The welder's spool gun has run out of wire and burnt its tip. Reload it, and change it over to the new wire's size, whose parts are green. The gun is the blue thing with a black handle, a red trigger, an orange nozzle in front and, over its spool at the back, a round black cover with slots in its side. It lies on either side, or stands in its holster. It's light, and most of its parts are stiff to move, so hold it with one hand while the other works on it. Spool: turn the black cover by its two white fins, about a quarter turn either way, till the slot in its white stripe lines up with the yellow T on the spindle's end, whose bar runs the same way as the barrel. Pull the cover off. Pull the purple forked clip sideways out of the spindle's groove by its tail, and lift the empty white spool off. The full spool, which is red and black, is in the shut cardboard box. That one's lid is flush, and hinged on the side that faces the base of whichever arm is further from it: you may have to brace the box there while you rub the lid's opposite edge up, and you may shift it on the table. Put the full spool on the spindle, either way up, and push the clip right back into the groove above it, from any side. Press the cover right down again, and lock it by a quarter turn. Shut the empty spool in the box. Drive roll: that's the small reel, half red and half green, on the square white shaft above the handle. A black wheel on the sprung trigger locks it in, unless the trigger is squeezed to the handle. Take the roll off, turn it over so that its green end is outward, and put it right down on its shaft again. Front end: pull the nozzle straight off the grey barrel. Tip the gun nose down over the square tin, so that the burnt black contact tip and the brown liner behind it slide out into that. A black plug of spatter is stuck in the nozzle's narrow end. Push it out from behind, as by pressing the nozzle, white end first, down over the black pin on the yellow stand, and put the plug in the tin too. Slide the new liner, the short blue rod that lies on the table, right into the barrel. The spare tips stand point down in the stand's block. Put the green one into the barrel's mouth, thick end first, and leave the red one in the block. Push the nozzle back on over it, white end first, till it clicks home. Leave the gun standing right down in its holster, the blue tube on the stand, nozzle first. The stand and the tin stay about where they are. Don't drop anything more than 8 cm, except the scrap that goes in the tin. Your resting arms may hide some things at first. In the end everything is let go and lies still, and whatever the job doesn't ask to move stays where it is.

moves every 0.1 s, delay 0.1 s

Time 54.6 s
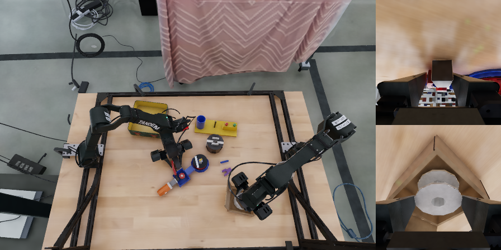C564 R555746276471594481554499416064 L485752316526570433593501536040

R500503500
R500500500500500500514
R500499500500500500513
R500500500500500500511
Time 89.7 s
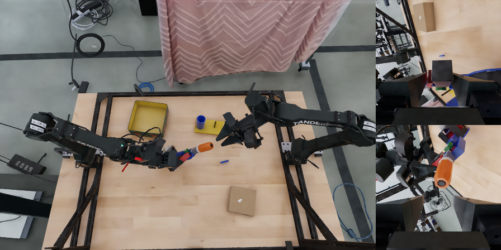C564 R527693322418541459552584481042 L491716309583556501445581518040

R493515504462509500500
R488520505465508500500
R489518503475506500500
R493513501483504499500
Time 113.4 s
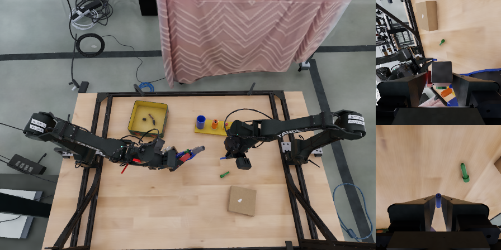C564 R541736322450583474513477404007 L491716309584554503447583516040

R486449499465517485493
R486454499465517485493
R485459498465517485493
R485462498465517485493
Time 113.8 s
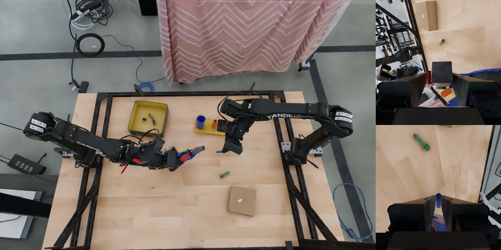C564 R534716321458574447481436426007 L491716309584554503447583516040

R484465499465517485493
R485469499465517485493
R485475500465517485493
R484478499465517486493
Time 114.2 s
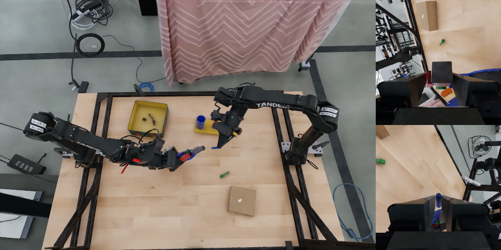C564 R528703320456553427450418471007 L491716309584554503447583516040

R485486499467516486493
R487493500470514487493
R491497501479510491493
R494499500486507494493
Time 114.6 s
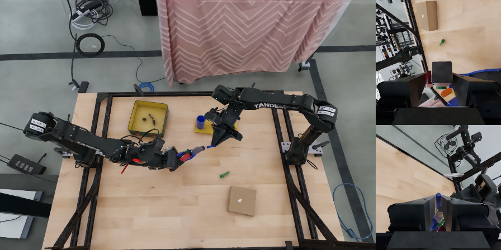C564 R522698320448530420433428518007 L491716309584554503447583516040

R497499499494503498493
hold
hold
hold
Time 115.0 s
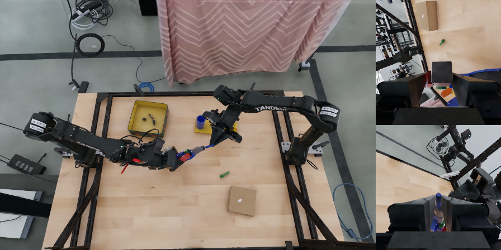C564 R521698320445525420431433527007 L491716309584554503447583516040

hold
R499500500498499501493
R497501501497498501493
R495505501497498500493
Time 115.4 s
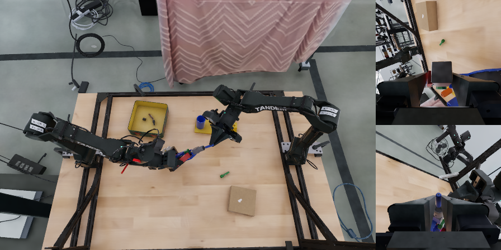C564 R521698320445523420431432527007 L491716309584554503447583516040

R494507501
R492507501
R491508500
R491509500
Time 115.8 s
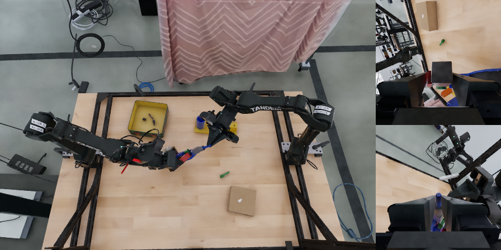C564 R518700321446522418431433527007 L491716309584554503447583516040

R492508500
R495505500
R498503500
hold
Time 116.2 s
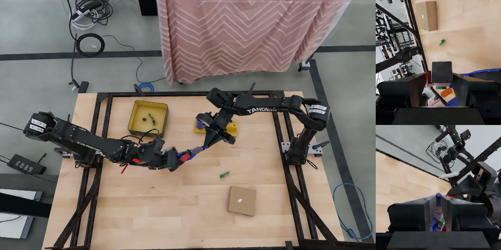C564 R516703320447522418431433527007 L491716309584554503447583516040

hold
R500501500499500500515
R500500500499500501515
R500500500500500500512
hold
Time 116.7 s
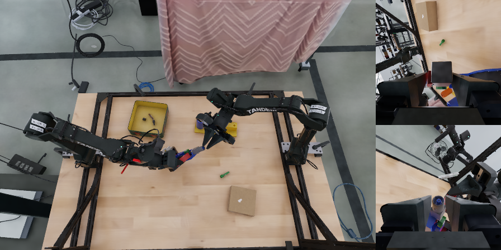C564 R516703320446521418431433528020 L491716309584554503447583516040

R508495499502498502500
R516492498504497504500
R518506495516492512500
R516522491527487519500
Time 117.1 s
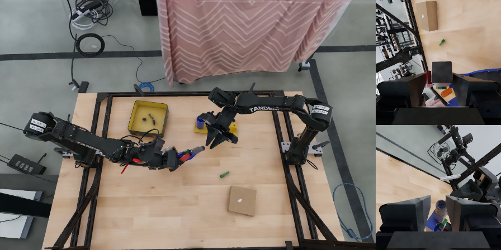C564 R520702320448523418433429522021 L491716309584554503447583516040

R515532489533484523500
R514533490533483523500
R513534490533484522500
R513534489533484522500
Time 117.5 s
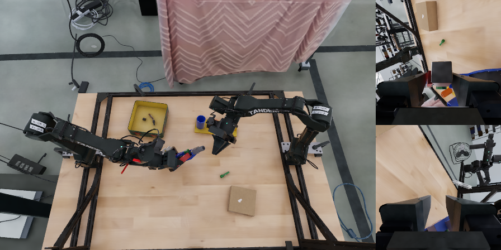C564 R526714316456543421460412474021 L491716309584554503447583516040

R513534489533484523500
R513533490533484523500
R512533490533483523500
R512533490533483523500
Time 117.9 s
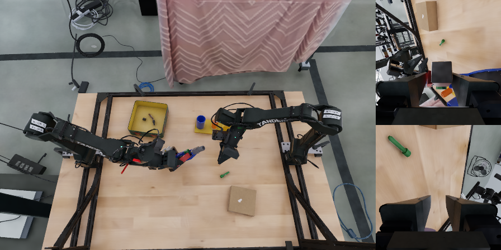C564 R532727312456561434500427432021 L491716309584554503447583516040

R512533490533484523500
R512533491533485523500
R510527493528487519500
R508522493523488516500
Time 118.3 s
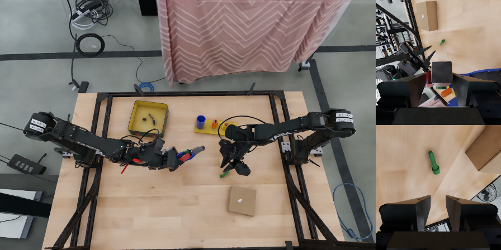C564 R537741308448571452537468413021 L491716309584554503447583516040

R507518494519490513500
R506517495517492512500
R503509497510495507500
R501503500503499502500
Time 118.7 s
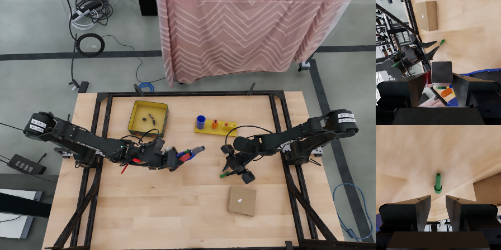C564 R539747306440571462552498415021 L491716309584554503447583516040

hold
hold
hold
hold
